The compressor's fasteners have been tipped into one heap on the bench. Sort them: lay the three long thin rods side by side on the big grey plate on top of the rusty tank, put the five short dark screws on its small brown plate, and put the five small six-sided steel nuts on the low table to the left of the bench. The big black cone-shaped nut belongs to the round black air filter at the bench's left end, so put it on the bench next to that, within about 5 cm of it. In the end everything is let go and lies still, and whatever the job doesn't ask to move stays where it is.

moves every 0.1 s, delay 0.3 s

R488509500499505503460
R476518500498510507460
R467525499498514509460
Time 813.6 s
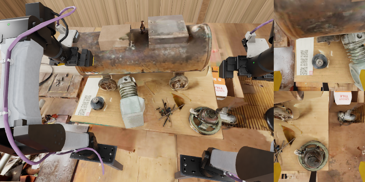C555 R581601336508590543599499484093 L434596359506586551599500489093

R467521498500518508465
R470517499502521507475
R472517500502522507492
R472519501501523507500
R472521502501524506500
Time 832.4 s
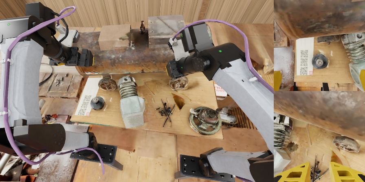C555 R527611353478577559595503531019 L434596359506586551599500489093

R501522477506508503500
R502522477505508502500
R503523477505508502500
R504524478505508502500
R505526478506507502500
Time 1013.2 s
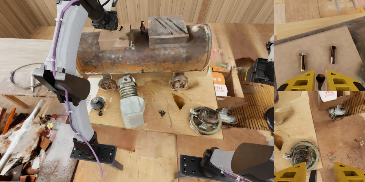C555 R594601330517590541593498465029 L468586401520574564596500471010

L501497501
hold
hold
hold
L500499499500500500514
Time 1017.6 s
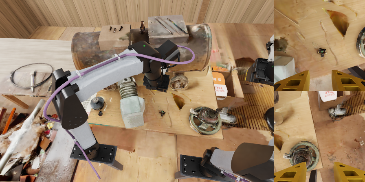C555 R594601330517590541593498465029 L516630343523595519592485463023

L506542482496498506500
L503538484497498506500
L502531487497498505500
L500526491498498504500
L497523494499499503500
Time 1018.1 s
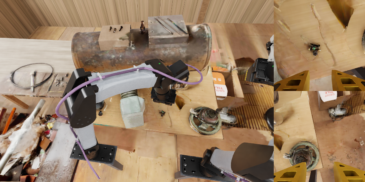C555 R594601330517590541593498465029 L522645335517598514593488465023

L494521495499499504500
L494519495499500504500
L495517495499500504500
L494516494499500504500
L493516494498500504500
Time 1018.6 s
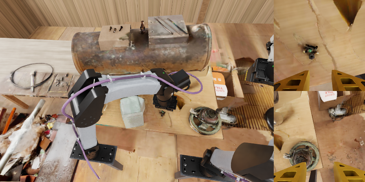C555 R594601330517590541593498465029 L523653333516598513594489467023

L492516494498501505500
L492515494498501505500
L492512494498501505500
L492510494498501505500
L492508494498501505500
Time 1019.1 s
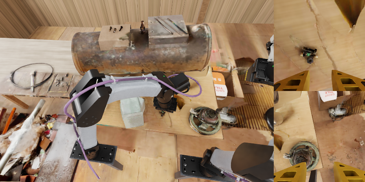C555 R594601330517590541593498465029 L524657333517598513594488467023

L491508494498501505500
L491507494498501505500
L491507494498501505500
L491507494498501505500
L492505495499501504500
L494503497
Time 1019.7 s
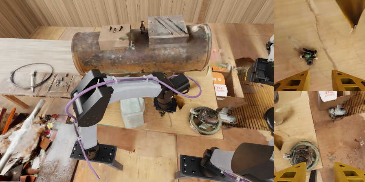C555 R594601330517590541593498465029 L524658333517598513594488467023

L495501498
L496500499
L497499499
L498499499
hold
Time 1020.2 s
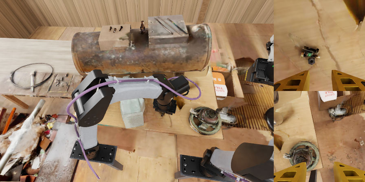C555 R594601330517590541593498465029 L523660332515598513594490467023

hold
hold
hold
hold
hold
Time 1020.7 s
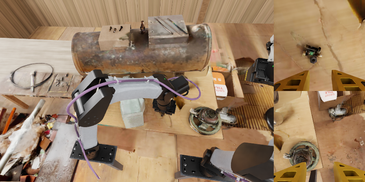C555 R594601330517590541593498465029 L522660331513598512594491467023

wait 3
L498509498498495502500
L496517496497492504500
L495523495496489506500
L494523496496490506500
L494522497496493506500
L494518498497495505500
L495516498497496505500
L495514498498497504500
L496512498498498504500
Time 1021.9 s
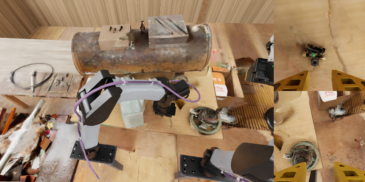C555 R594601330517590541593498465029 L521666330508599510596495474023

L496511499498498503500
L496511499498498504500
L497510500498498503500
L497508502498498503500
L498506504499498502500
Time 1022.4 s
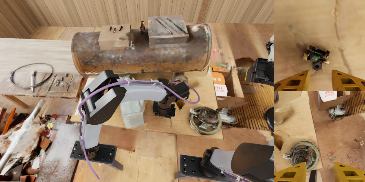C555 R594601330517590541593498465029 L521669330505600508597498475023

L499506506
L500505505
L500504505
L501503505
L501502505
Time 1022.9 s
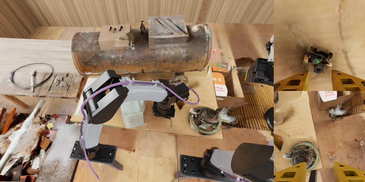C555 R594601330517590541593498465029 L520671330503600507597499475023

L501502505
L501502505
L501501505
L502500504
L501500503
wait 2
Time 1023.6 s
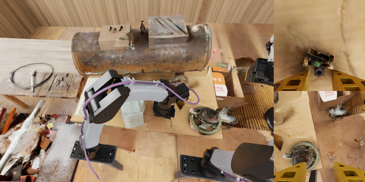C555 R594601330517590541593498465029 L520672330502600507597500475023

hold
L500500501500500500495
L500500501500500500495
L500500500500500500494
L501500500500500500494
L501500500500500500494
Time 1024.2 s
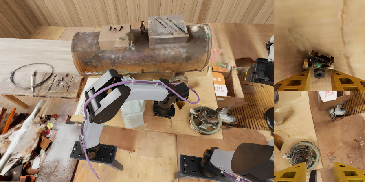C555 R594601330517590541593498465029 L520672331502600507597500476019

L501500499500500500495
L501500499500500500495
L501500499500500500495
L501500499500500500495
L501500499500500500495
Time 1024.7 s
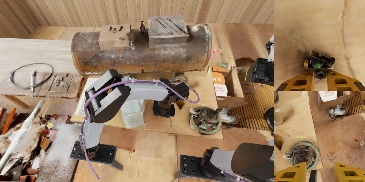C555 R594601330517590541593498465029 L520672331501600507597500476011

L502495500500500498507
L503490501501500497500
L505481501502500495500
L506471502503500492500
L504452500504500491500
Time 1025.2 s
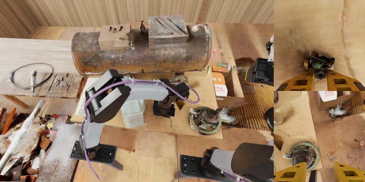C555 R594601330517590541593498465029 L520672331501600507597500476011

L502433499505500489500
L501434498504500490500
L499446497503500493500
L495469495501500497500
L494484494
L495487495
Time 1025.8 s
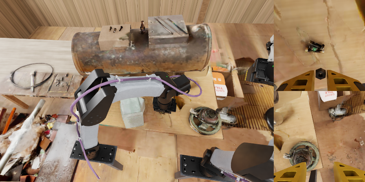C555 R594601330517590541593498465029 L522657332510599511597493476011

L498487496
L499487497501500497500
L500487497501501496500
L499487498501500496500
L499490498501500497500
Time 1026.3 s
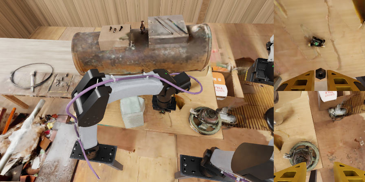C555 R594601330517590541593498465029 L520655331508599510597494477011

L499496498
L498503498
L498506498
L498505499
L498505498
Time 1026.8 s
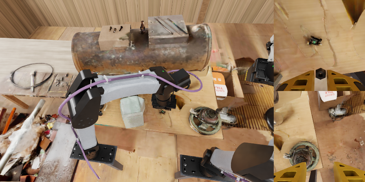C555 R594601330517590541593498465029 L521650331513598513597490477011

L499505499
L499504499
L500503500
L500502500
L501502500
L501502499
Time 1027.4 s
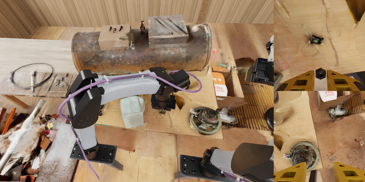C555 R594601330517590541593498465029 L520651331512599512597491477011

L501502500
L501502500
L501502500
L501502500
L500502500
hold
L494490505
L488477510
L477460515501501501500
L469442522
L461432522503502498500
L455427518504502497500
L448431513503501498500
L444438510503501499500
L445450507502500499500
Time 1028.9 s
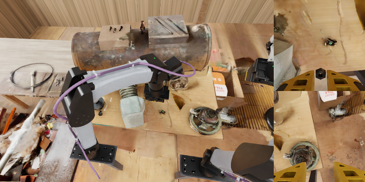C555 R594601330517590541593498465029 L511640338508599512598494481011

L449458504502500499500
L454462502502500499500
L456465501503500498500
L455467501504499497500
L454469500505498497500
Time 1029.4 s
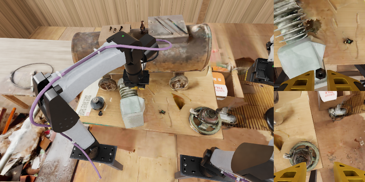C555 R594601330517590541593498465029 L491624344507599514599495487011

L453473499505496498500
L453479497504496498500
L453483497504495499500
L452489495503495500500
L453491494503494500500
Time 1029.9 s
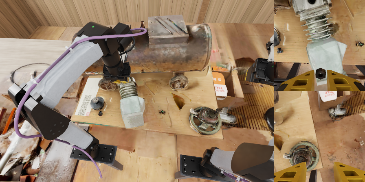C555 R594601330517590541593498465029 L475616347506598517600494494011

L453493494503494500500
L454495495504493500500
L456497495504493500500
L457498495505493500500
L458499498505493500500
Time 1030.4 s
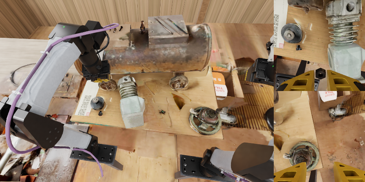C555 R594601330517590541593498465029 L454614349502598520599495511011

L458500500506494501500
L459500502506494501500
L459501505507495502500
L459500508508495502500
L459501510507496502500
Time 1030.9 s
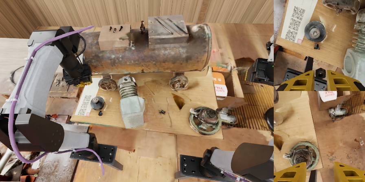C555 R594601330517590541593498465029 L434617347497599517596498529011

L459502513507497503500
L458504517505499503500
L458506519504500502500
L457507522503501502500
L457503525505502503500
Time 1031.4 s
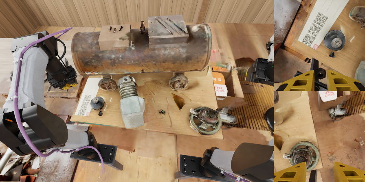C555 R594601330517590541593498465029 L417619347493598517591499542011

L457499528506503504500
L458499531507505504500
L458501533506506504500
L459504533506507503500
L460506534505508503500
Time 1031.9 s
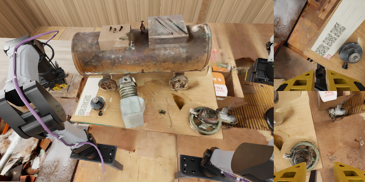C555 R594601330517590541593498465029 L401627352493599511589501546011

L462507535506509503500
L463508536506509503500
L465511536506510503500
L466513536505510503500
L468515536505510503500
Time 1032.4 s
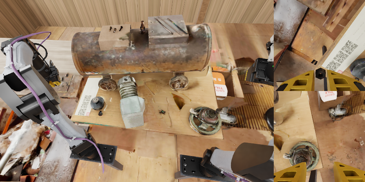C555 R594601330517590541593498465029 L387634362494599510591502542011

L470517536505510503500
L471519535506510503500
L472520535506511503500
L473522535506511503500
L474524535506511503500
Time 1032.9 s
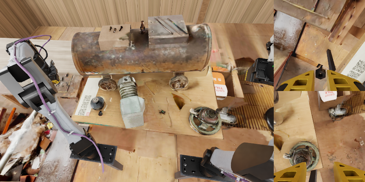C555 R594601330517590541593498465029 L377644373495599509594502533011

L476525534506511503500
L477526534506511503500
L479527533506511503500
L480528533506511503500
L484531530505511502500
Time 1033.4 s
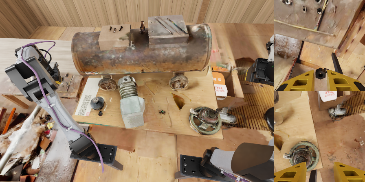C555 R594601330517590541593498465029 L370658383496600508597502523011

L487530528505511502500
L489527525505510501500
L491520523505509502500
L492515519505507501500
L495511515504506501500
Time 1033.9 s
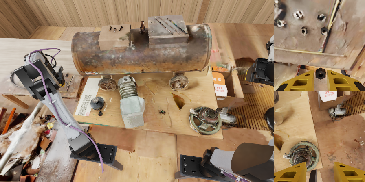C555 R594601330517590541593498465029 L366673390497600508599502514011

L496507513504504500500
L497506511503504500500
L497505511503503500500
L497505510503503500500
L498504509503503500500
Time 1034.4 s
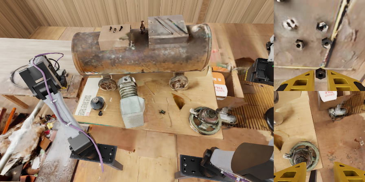C555 R594601330517590541593498465029 L365681391499600506600501510011

L498503509503503500500
L498503509503503500500
L498503509503503500500
L498503509503503500500
L498501509503503500500
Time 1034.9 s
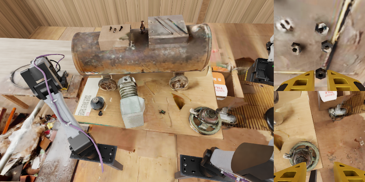C555 R594601330517590541593498465029 L365684391500600505600500510011

L497500510504503501500
L497498510504503501500
L497498510504503501500
L497498510504503501500
L497498510504503501500
